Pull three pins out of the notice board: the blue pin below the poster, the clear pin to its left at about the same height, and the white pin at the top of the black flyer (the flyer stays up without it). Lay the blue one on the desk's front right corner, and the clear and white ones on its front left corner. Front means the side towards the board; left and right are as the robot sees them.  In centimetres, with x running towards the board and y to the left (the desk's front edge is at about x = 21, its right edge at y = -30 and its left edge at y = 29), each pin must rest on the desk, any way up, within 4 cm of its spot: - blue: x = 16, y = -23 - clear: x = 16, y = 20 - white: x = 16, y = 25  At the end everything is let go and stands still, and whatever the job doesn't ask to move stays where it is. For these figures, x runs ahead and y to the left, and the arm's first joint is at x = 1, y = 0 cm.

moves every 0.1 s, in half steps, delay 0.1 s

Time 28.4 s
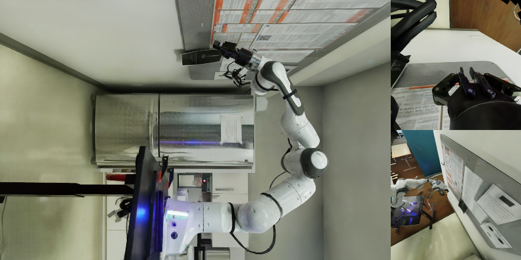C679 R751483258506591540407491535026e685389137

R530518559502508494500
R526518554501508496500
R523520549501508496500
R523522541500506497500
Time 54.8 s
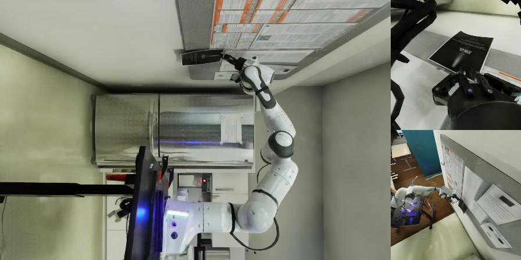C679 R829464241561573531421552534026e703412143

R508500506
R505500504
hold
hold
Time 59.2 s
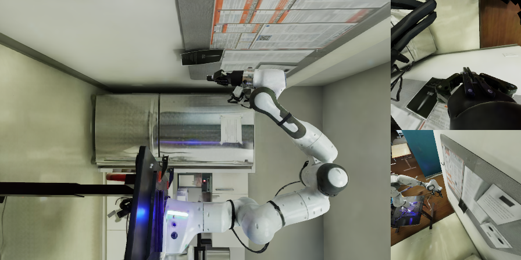C679 R748490216541591495426536556006e666376129

R395522442498514499494
R398522442500514500494
R399522440501514498494
R400522439501514498494
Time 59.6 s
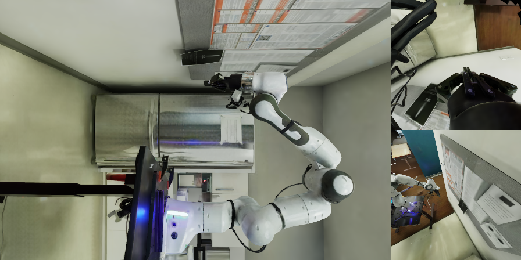C679 R734494212539592492428535559006e663374125

R400522439500514497494
R399522438500512497494
R399520438500512497494
R402520437501512498494
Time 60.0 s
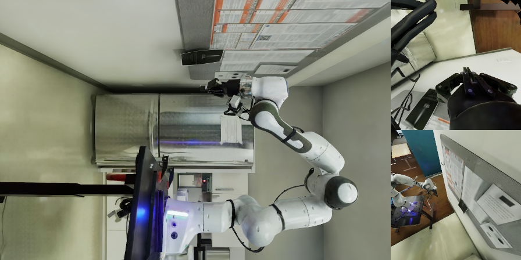C679 R720498208538592491430535563006e660372122

R406520435501512498494
R407520434501512498494
R407520434501512498494
R407520434502510497494
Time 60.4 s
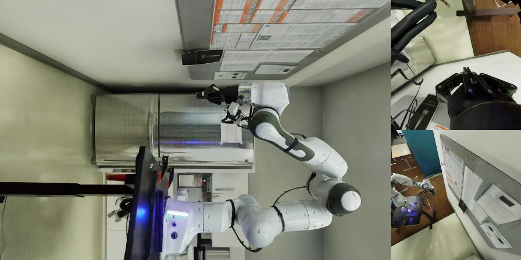C679 R707503203536593489432534565006e657371119

R407520434502510497494
R409520435502510497494
R410520434504510498494
R410520434504512498494
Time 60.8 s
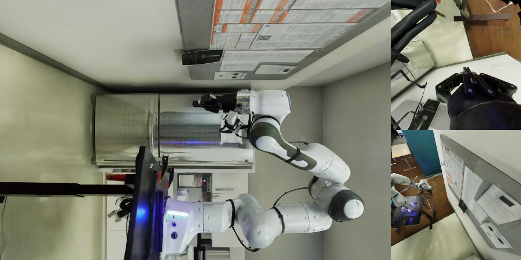C679 R693506197535593488434533567006e654369115

R410522434506512499494
R409522435504512501494
R407524437506512502494
R407524437506512505494
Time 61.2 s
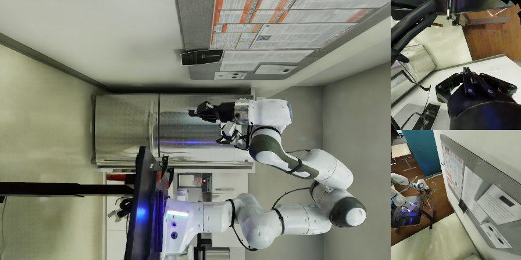C679 R681510191534593487436533570006e651369113

R406526438506512505494
R406528438508512506494
R408528439509512505494
R410530439508512506494
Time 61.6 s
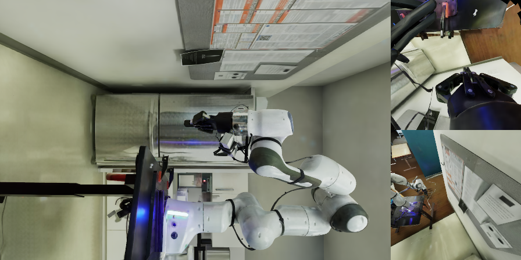C679 R667514186532594487438531572006e649368111

R410532439508512506494
R412532440508512506494
R414534442507512508494
R414536442507512508494
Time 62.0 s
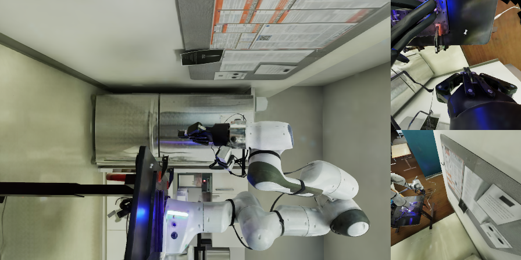C679 R654518180528595487439528574006e646368110

R416540441505512507494
R418546443504512508494
R418554445504514508494
R424556448503514510494
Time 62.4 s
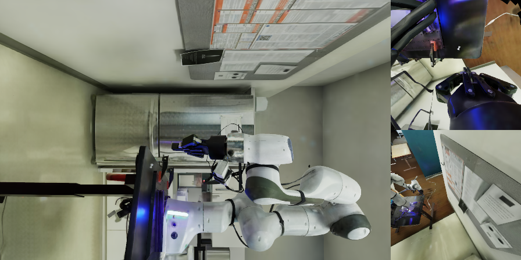C679 R641523175524596489440524577006e644368111

R445546457501512506494
R457546461501514506494
R466544465501514506494
R470544466501514506494
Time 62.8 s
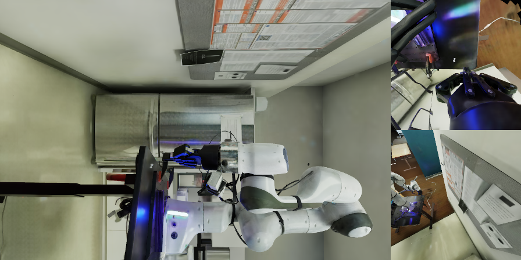C679 R633529171521597488442522579006e643370116

R475542467499512504494
R480536471500510503494
R484532475502508501494
R489528478501506498494
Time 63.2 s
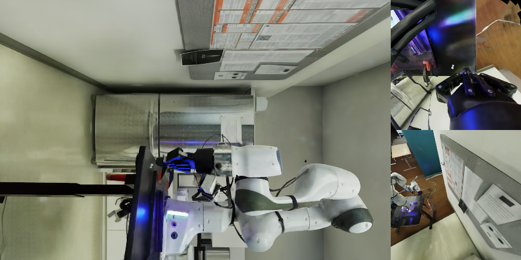C679 R630533169517598487445521581006e643371122

R492528481
R495528483
R497528485
R498524486
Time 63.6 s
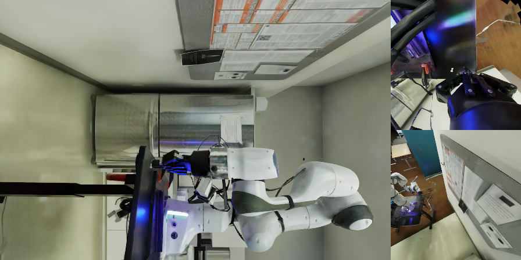C679 R628536168518598487445521581006e643372125

R498518486
R500514487
R500510487
R503508487
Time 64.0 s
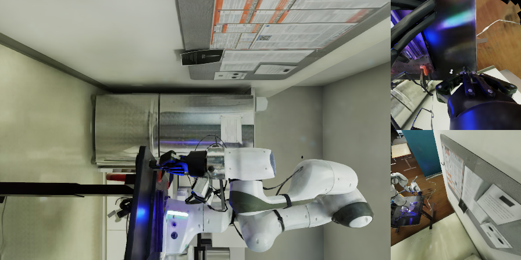C679 R628538168518597486445521581006e643373128

R503508487
R501506486
R501504486
R502502488
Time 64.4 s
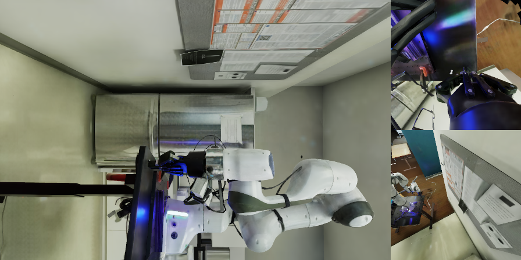C679 R628539167518597487446521582006e642374128

R502500494
R502498497
R502498497
R502498497
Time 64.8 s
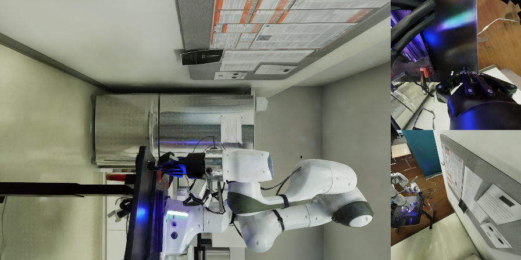C679 R628539167518598487447521582006e642374128

R502498497
R502498497
hold
hold
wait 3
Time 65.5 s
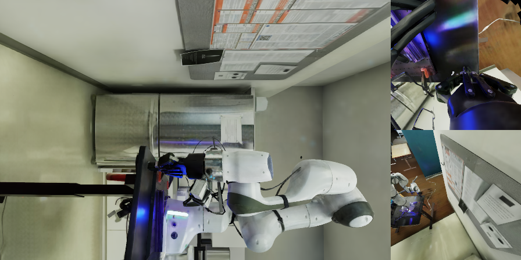C679 R628539166518598487447521582006e642374128

hold
R500498503502500501514
R500498503502500501510
R502498504500500500509
R501496506
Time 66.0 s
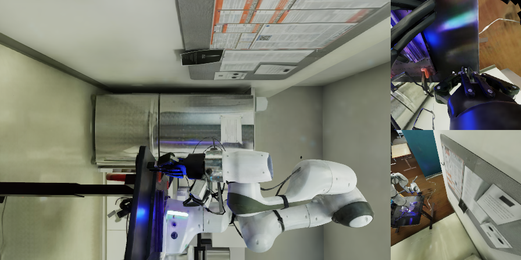C679 R628539166518598487447521582015e642373128

R510454513
R518412522
R529374525
R534352525
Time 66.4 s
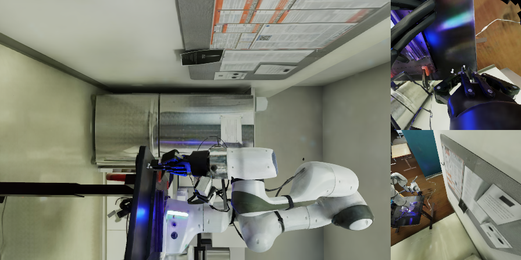C679 R629532169516598486448520583015e642371119

R527384511
R518426496
R507468485
R502492481494496501500
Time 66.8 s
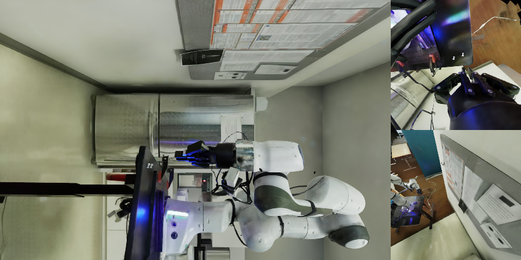C679 R633518173518598489448518583015e643367103

R497502485493498502500
R496502489493498502500
R498500493
R498500499
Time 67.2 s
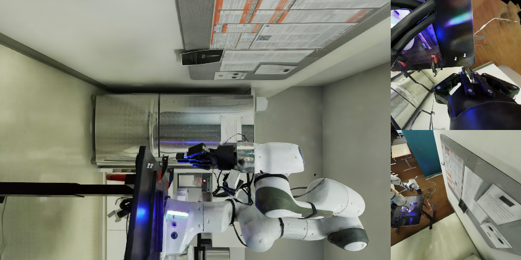C679 R633517171517598488447519583015e642367101

R499498502
R499498504
R499498504
R499498504
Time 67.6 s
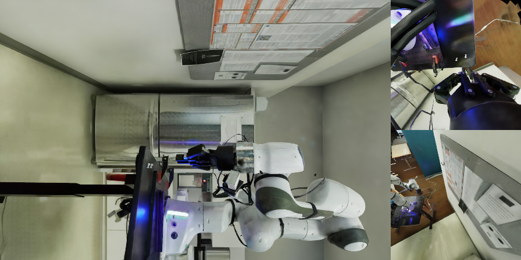C679 R633518170517598487447520582015e642367101

R499498504
hold
hold
hold
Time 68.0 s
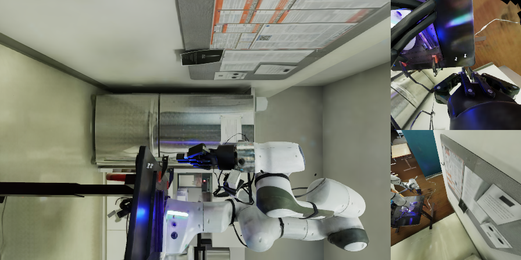C679 R633517171517598487447520582015e642367101

hold
hold
hold
hold
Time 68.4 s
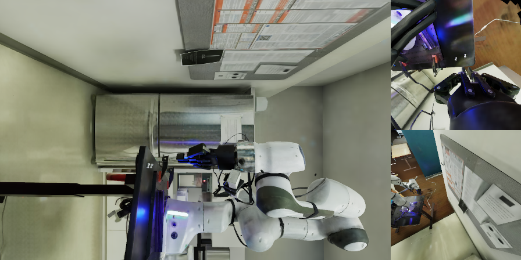C679 R633517171517598487447520582015e642367101

hold
hold
hold
hold
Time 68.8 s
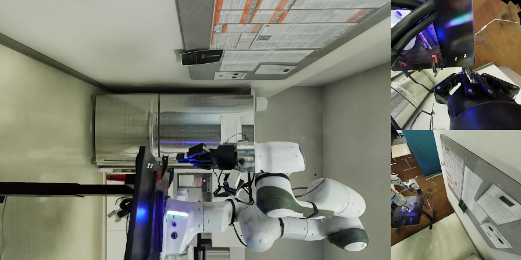C679 R633517171517598487447520582015e642367101

hold
hold
hold
hold
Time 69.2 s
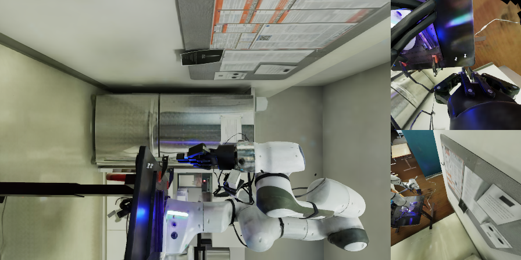C679 R633517171517598487447520582015e642367101

done
